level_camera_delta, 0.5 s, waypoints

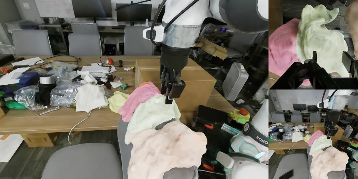R 111 259 334, 2 100 2, 10 1 -99, 50. Camera 665, 2 58 82, 100 -3 0

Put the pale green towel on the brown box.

R498502496498499502499
